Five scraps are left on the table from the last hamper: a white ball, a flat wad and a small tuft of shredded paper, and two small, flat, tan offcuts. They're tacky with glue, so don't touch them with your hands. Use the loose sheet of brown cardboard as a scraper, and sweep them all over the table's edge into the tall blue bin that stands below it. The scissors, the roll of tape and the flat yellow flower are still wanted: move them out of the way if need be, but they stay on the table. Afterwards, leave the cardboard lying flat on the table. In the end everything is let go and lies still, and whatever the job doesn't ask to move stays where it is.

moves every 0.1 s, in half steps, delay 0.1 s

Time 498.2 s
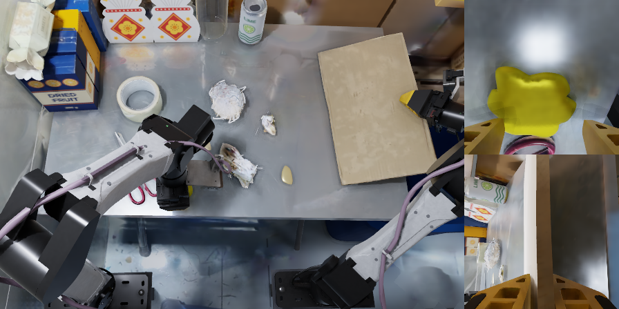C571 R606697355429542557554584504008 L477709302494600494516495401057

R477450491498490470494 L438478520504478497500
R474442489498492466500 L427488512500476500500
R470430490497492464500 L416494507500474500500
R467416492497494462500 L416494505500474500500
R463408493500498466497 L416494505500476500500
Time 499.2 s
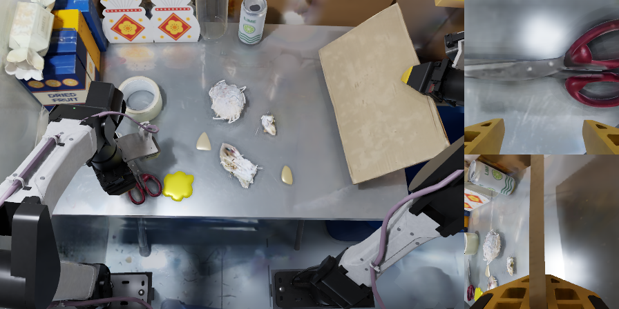C571 R595672353442562553576565507003 L445706308498600495554497416057

R471402498507502473497 L430522503500480500500
R482422498507502479497 L454538500498488500500
R488442500508502485497 L475552495494496499500
R492456499507502489497 L493546491492502499500
R492462497507502491497 L494532489492502499500
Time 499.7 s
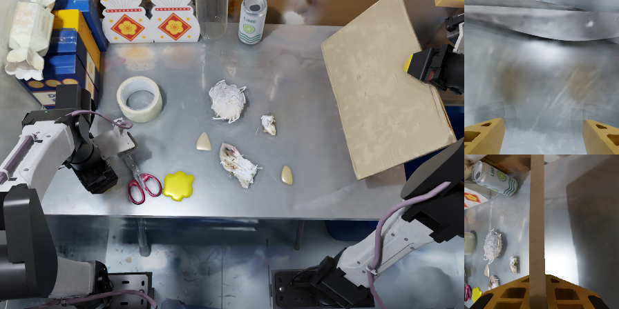C571 R592663353448567552581558507003 L436711309498600497563498422057

R490460499507502491497 L495516493496500499513
R490460497507500493497 L495512495496500499513
R490462497507500493497 L495510495496500499507
R494472501507500495497 L494508497
R496486501 L494508497
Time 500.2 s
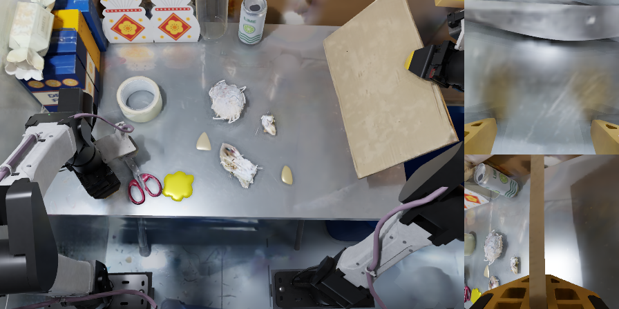C571 R591659353450568554583555508003 L436713308498600496562498422069

L494508497
R502504502 L497502496496500499514
R502504502 L500496498498500500514
R502504502 L500476500500500500510
R502504502 L500462500
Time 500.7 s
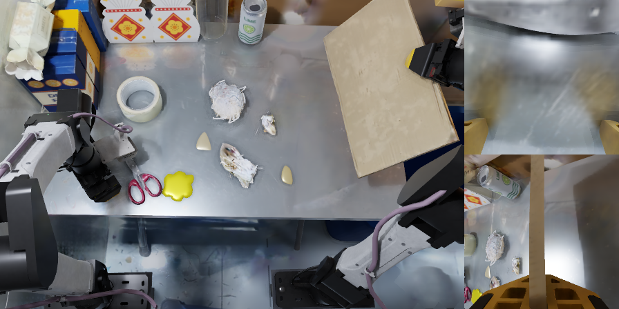C571 R590658353450567555583555508003 L435713307498600494562496422083

R502504502 L499450508
R502504502 L497444521510500501500
R502504502 L497450525512500500500
R502504502 L497456521510500501500
R502504502 L498458518508498501500
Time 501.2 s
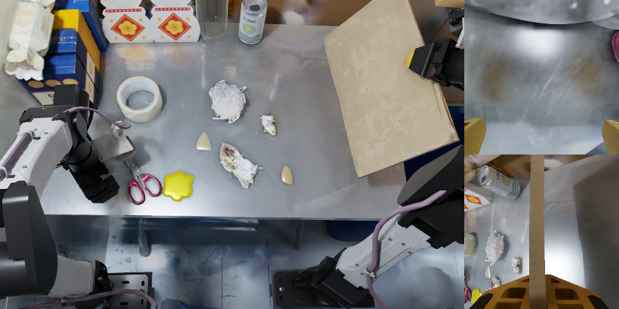C571 R590658353450567555583555508003 L435709306499600491562493422086

R502504502 L498458518510498501500
R502504502 L498456518510498501500
L498456516510498501500
L498460518510498501500
L498466518510498501500
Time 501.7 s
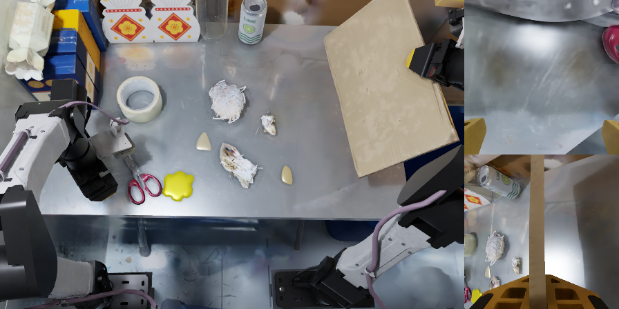C571 R590658353450567555583555508003 L435705306499599490562493422086

L498472516510498501500
L498474514510498501500
L498474514510498501500
L498474514510498501500
L498478512508498501500
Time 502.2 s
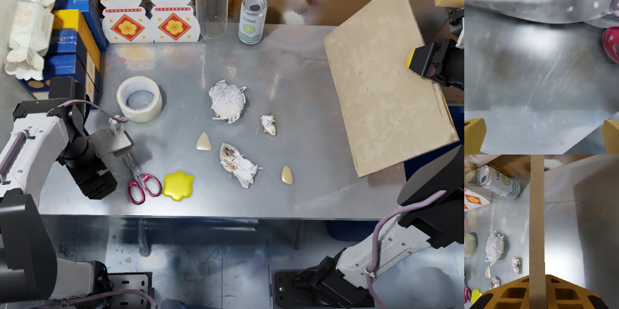C571 R590658353450567555583555508003 L435703307499600492562495422086

L499488506
L500496502
hold
hold
hold
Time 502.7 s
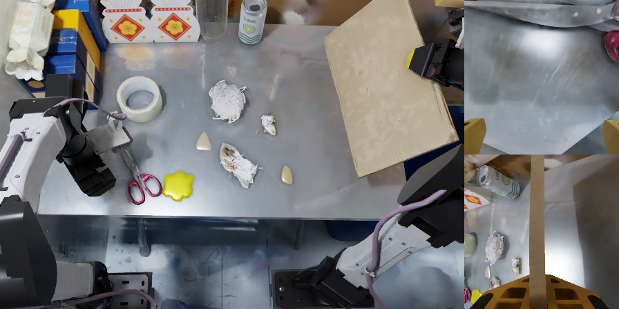C571 R591658353450567555583555508003 L435701308498600495563497422086

hold
L514500498500506500500
L530502496500510500500
L556504493500520500500
L577508488498528500500
L577510484496526501500
L576514478496526501500
L578518476496526501500
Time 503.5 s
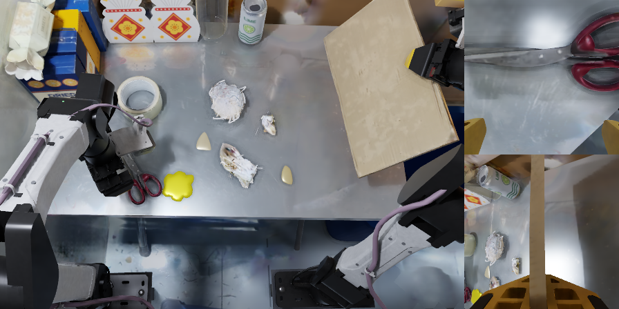C571 R591658353450567555583555508003 L447700309498600497551498414086

L581518473494526501500
L581520473494528501500
L583522475494528501500
L582524479494528501500
L583532483494526503500
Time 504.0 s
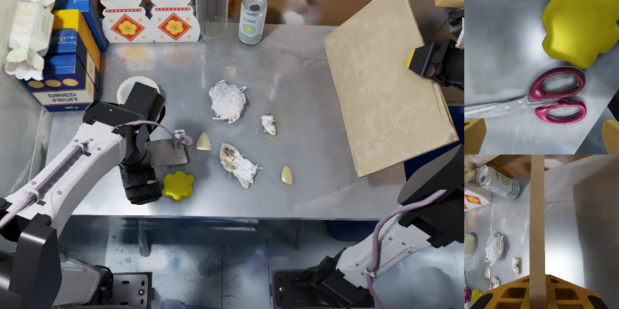C571 R591658353450567555583555508003 L464701305497600497532498405086

L579536490496522503500
L565534491496516501500
L545540492496510503500
L531544494496506503500
L525546493
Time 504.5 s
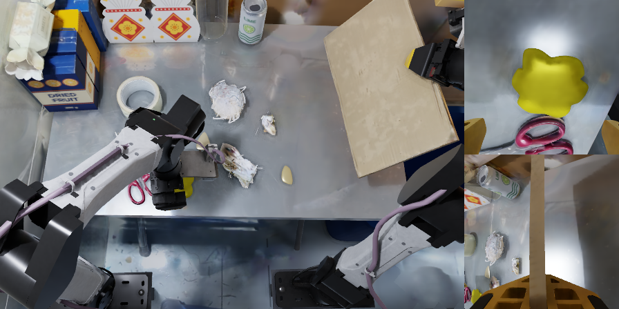C571 R591658353450567555583555508003 L477705304497600497519498402086

L517546488494502503500
L508544485492502503500
L502546482493502505500
L499548476491502505500
L499548474491504505500
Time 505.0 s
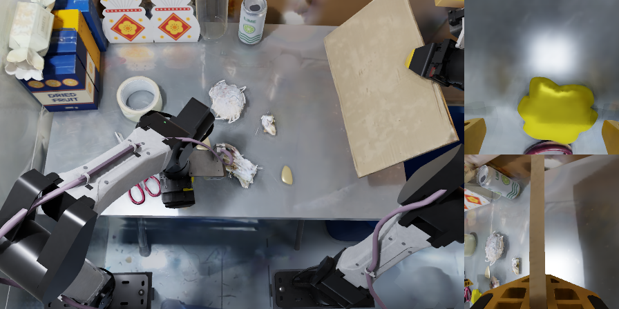C571 R591658353450567555583555508003 L480709306498600500519500402086

L497544474489504508500
L495542476489504508500
L495542476491502505500
L495536478493502505500
L493534477491502505500
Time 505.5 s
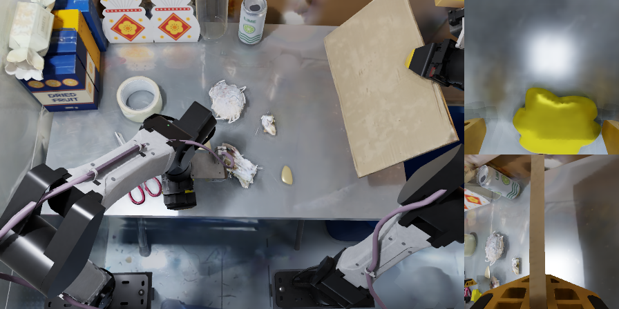C571 R591658353450567555583555508003 L481712306498600499519500402086

L495530476491504505500
L495530476491504505500
L495530476491504505500
L495530476491504505500
L495524480493502505500
L496516486494502503500
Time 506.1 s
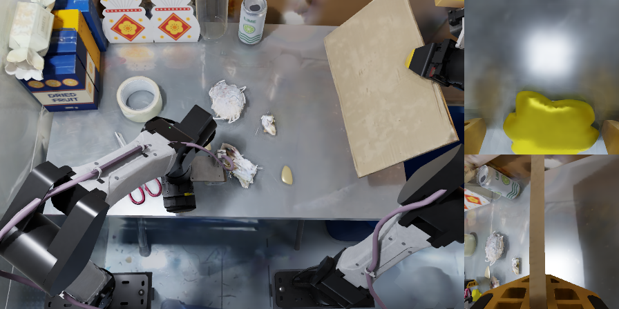C571 R591658353450567555583555508003 L480714305497600498519498402086

L496516486494502503500
L496510486494502503500
L496504488494502503500
L496504488494502503471
L499504490496502503471
L499504492496502503485
L499504492496502503489
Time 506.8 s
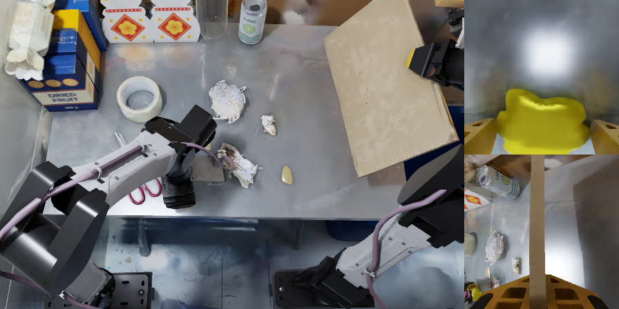C571 R591658353450567555583555508003 L480714305497600498518498402068

L499504492496502503489
L499504492496502503489
L499504494
L499504494
L499496496
L499488496
L500474500
L505460507
L510456517507500495490
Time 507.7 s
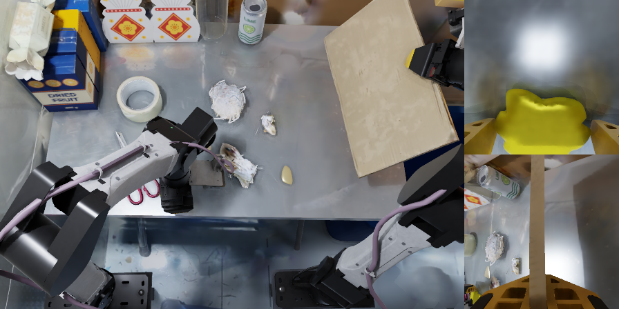C571 R591658353450567555583555508003 L479713301493599492518494402068

L513454523511500492490
L513462521511500492490
L513466521513500490490
L513470521513500490490
L513470519513500490490
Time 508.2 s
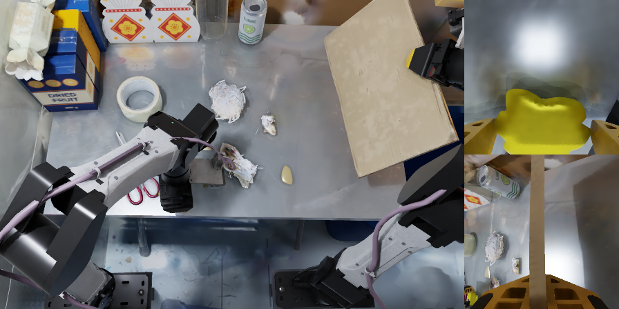C571 R591658353450567555583555508003 L479710301492599491518492402068

L511472519511500492490
L513472519511500492490
L510476517509500493490
L505486509505500495490
L501494504
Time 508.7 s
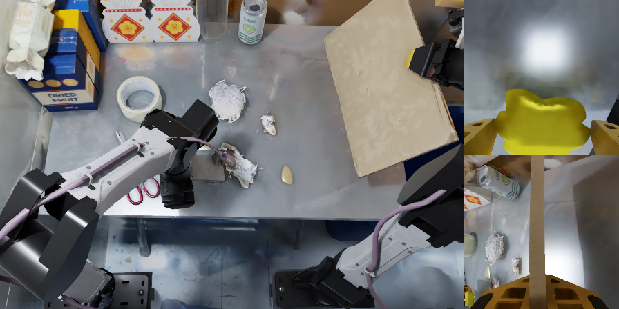C571 R591658353450567555583555508003 L480707303495600495518496402068

hold
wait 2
R498500500500500500506 L488496502500500500506
L474494503
L446492507500490500500
L424494506500484500500
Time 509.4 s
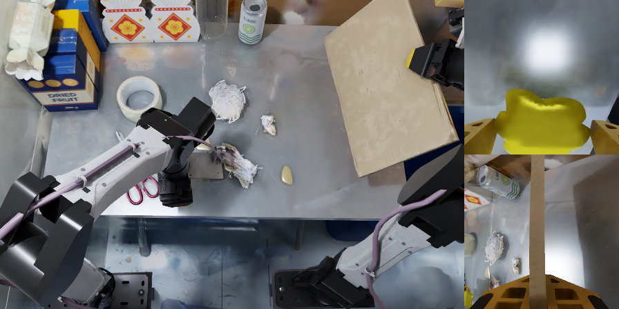C571 R591658353450567555583555508003 L479705304496600497518497402069

L423500498498484502500
R485498496 L420510490494482503500
R473496493500502498500 L414516491492478503500
R460496489 L412516491492474503500
R433480483497502494500 L416516489492474503500
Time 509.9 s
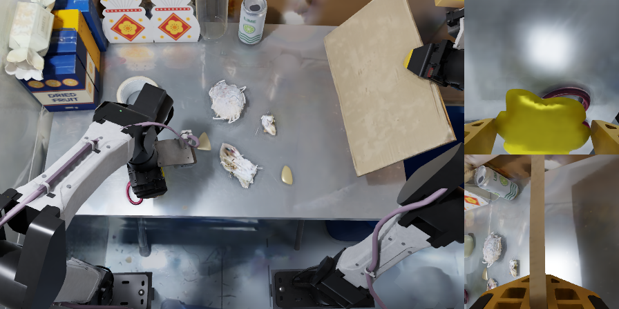C571 R590660354450567555583555508003 L463703308498600499534499406069

R418466476501504490500 L420514488492476503500
R406462472500506488500 L418516489492474503500
R434472472497508492500 L444516485492484501500
R440482474495510493500 L445516483492484501500
R438490476493510491500 L439516484494482501500
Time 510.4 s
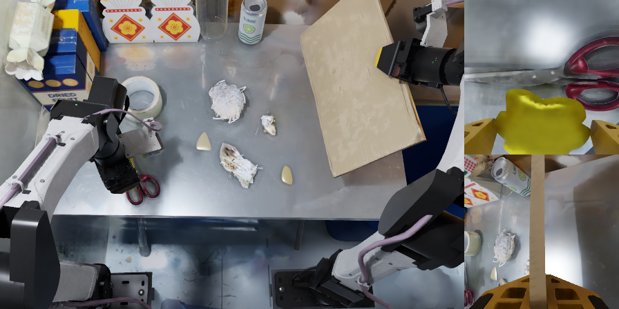C571 R575656352452568556585551511003 L448703310498600498550499413069

R420488472492510489500 L426518488494476501500
R440484476497510490500 L447518483492484501500
R444482475497512490500 L465528482492490501500
R442486475496514488500 L476540485492492501500
R424488474496512486500 L472550484492490501500
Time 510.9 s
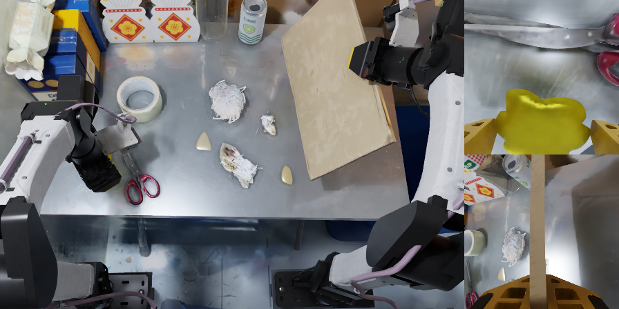C571 R560655350456571555588547510003 L438703310499600498560500420069

R449488476497512490500 L479546481488494500500
R452486476497514490500 L489550475486496500500
R449490478498516488500 L495550478488498500500
R430488475498514486500 L497554476488498500500
R455486478500514488500 L497548476488498500500
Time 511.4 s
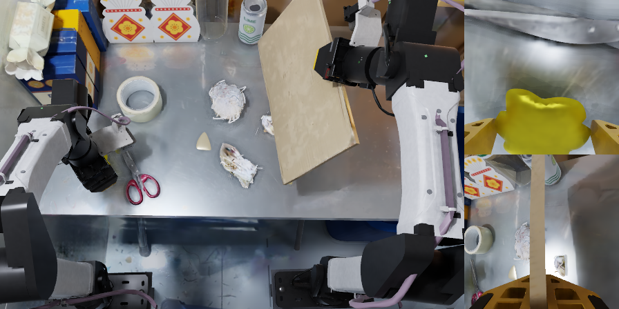C571 R546653348459573554590543509003 L435707311498600499562500422069

R461486481500518488500 L497540476488498500500
R455486482500518488500 L497534476488498500500
R437484478500516486500 L497534476488498500500
R459482483505516489500 L497534476488498500500
R464474487507518489500 L497532476488498500514
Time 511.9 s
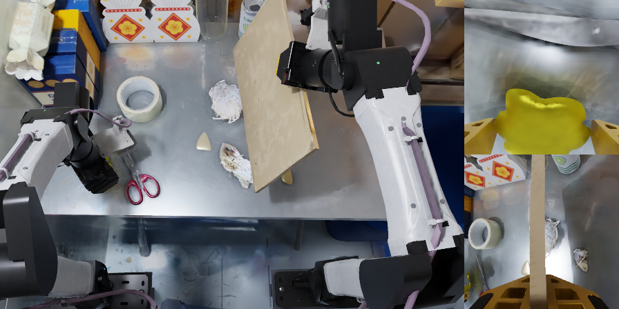C571 R528653344463577552592538509003 L435710311498600499562500422069

R460468489508518487500 L497530476490498499511
R440462488510516487500 L497530476490498499505
R463464493509516489500 L499522480490500499500
R465476496505520489500 L499512492494500501509
R460484499502520486500 L499508496496500501509
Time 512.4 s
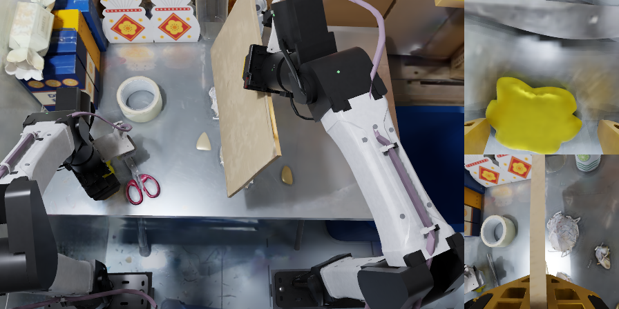C571 R515649340467577554594534508003 L435712308499600495563497422081

R439484496504518485500 L499508496498500500505
R460484499507518489500
R464482501507518489500 L500500498
R458480501506518487500
R446480501509516489500 L500498498
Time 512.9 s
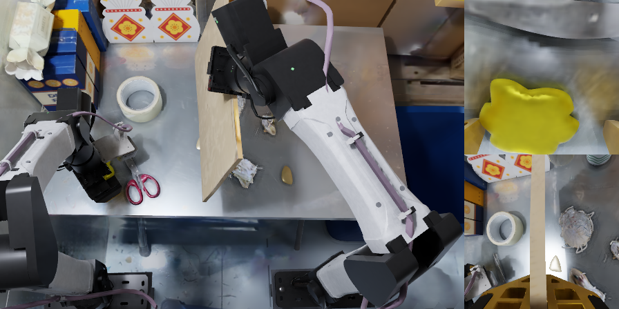C571 R502648338473580554596528506003 L435713308499600494563496422088

R444494503509516491500 L500474498
R448500507507516493500 L500452498
R467514510507516493500 L499422504504496499500
R483526510507516495500 L495398525516492500500
R499524510509514495500 L494406535522492501500
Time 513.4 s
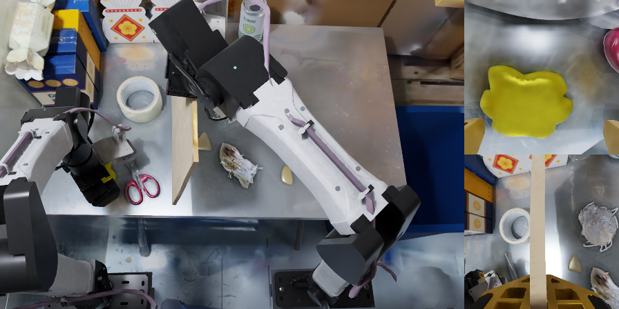C571 R487650337475580554596526505003 L435708304500599488563491423088

R511546505505512493500 L494406531524480497500
R518560502505510491500 L495404523523470493500
R522544497505510493500 L497418523524472495500
R528536494507508495500 L497412527528468494500
R526530499510508499500 L499406520527464490500
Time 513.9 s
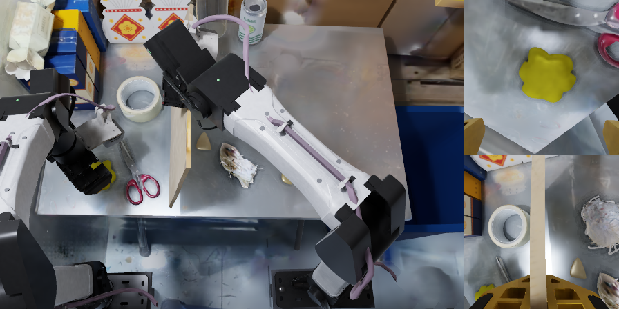C571 R486663338478581554597525503003 L434694307502600498571497430088

R528518496510508497500 L499418520525468493500
R532518498507508495500 L499410522527466492500
R534516500510508497500 L498404516525462491500
R532506500510508497500 L498416514523468491500
R536512497507508495500 L498408516527466490500
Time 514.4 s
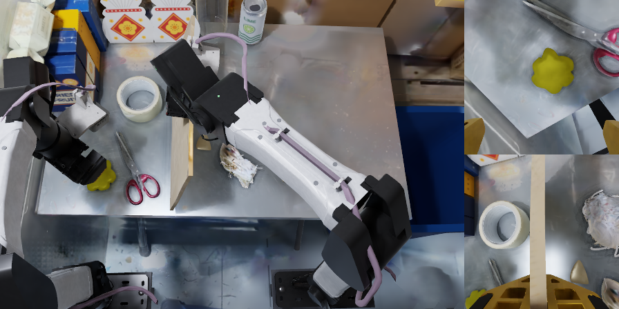C571 R486671338477580555597526503003 L433681309505600508584500445088

R540522499505508493500 L500402514527462490500
R540522499505508493500 L500414514523468493500
R540522499503508492500 L498408512527466490500
R542524501501508490500 L497404508525462489500
R540522501501508490500 L497414508523468491500
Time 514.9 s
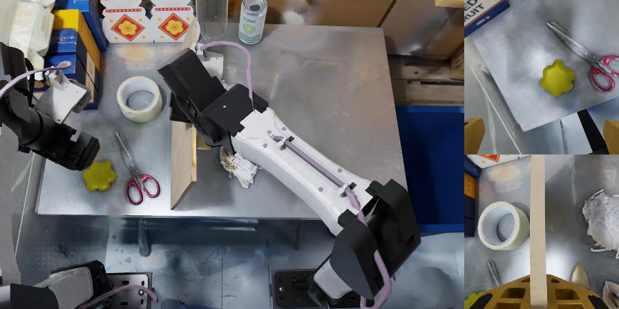C571 R487673337475578557596528504003 L432668311507598520593501463088

R538520501499508490500 L499406510527466492500
R536518499499508490500 L499408506525464491500
R536518499499508490500 L499414504523468491500
R536518499499508490500 L498418502523470493500
R536518499499508490500 L500426500519472493500
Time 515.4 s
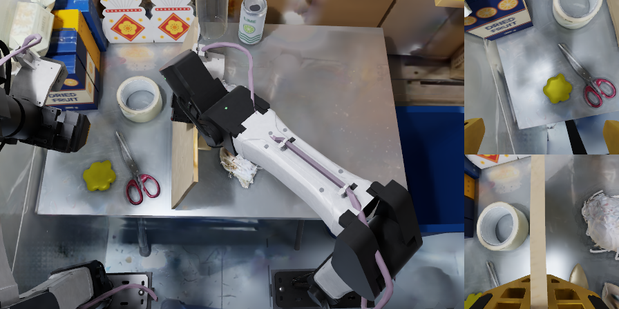C571 R488673337475578558596528504003 L431656313506595531598500482088

R532516500499508490500 L500430500519474493500
R526514501499506490500 L498436500517476494500
R518510502501506492500 L498446498516480496500
R516510502501504492500 L499456496514484496500
R512508502499504494500 L499460496512488498500
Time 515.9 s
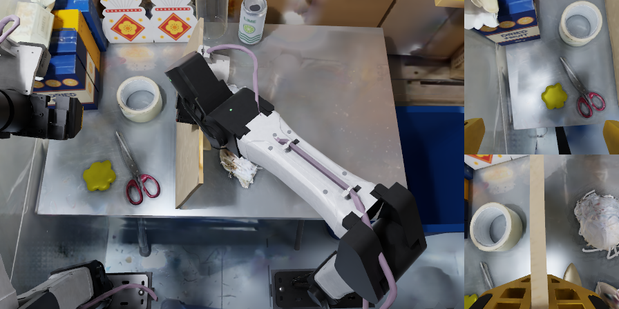C571 R490674337476578558596527503004 L430648314504592538600498493088

R508506503 L499458496512488498500
R506506501 L497454496512488498500
R506504501 L497456496512488498500
R506504501 L497460496510488499500
R506504501 L497468496508490499500
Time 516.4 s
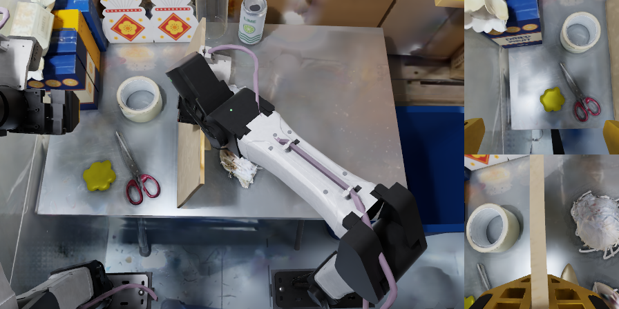C571 R491674337478578559597526502004 L430644314504591542600496499088

R504504501 L497474496508492501500
R504504501 L497480496506494501500
R504504501 L499480496506494501500
R504504501 L499480496506496501500
R504504501 L497480496506496501500
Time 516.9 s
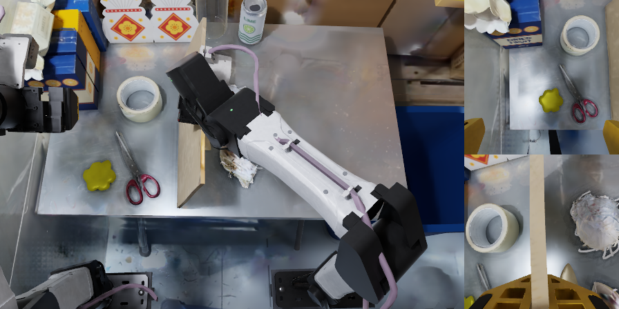C571 R491674337478578559597526502004 L430642314504590543600495501088

R504504501 L497482496504496503500
R504504501 L499486496
R504504501 L499492496
R502504502 L499494496
R502504502 L501496496
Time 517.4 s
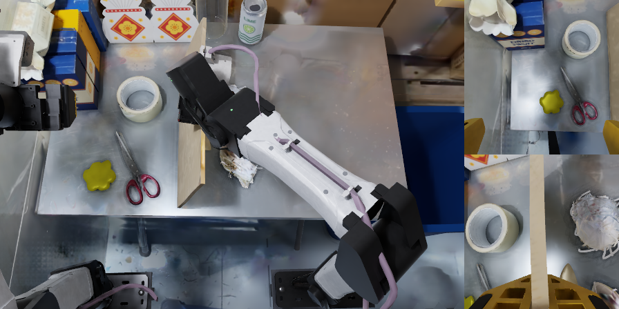C571 R491675337478578558597526502004 L430641314502590544600496504088

R504504501 L502496498
R502504502
R504504501
R502504502
R502510502
R502514502
R502514502
R504514501
R504514501
R502514502
R502514502
R502514502
R502514502
R502514502
R506514499
R510512499502502498500
R536512497
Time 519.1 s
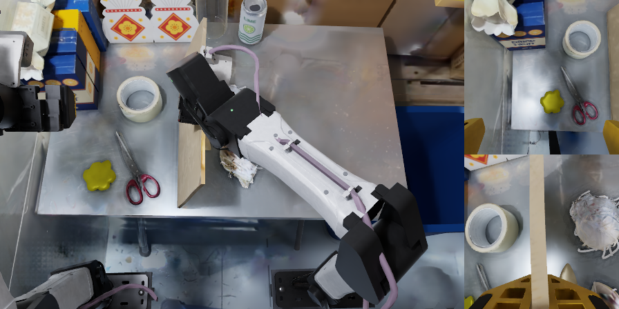C571 R491675337478578559597526501004 L430640314501589545600496504088

R562510496
R582510497
R582508497499494496500
R568508495499490496500
R564508494499488496500
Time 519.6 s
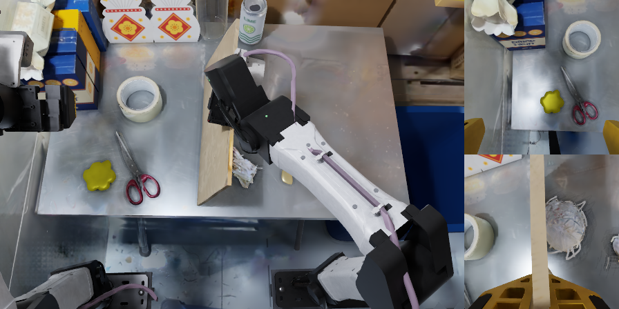C571 R507675338483577561597526495004 L430640314501589545600496504088

R564506494500486498500
R562506494500486498500
R564506494500486498500
R564504494500484498500
R562504494500484498500
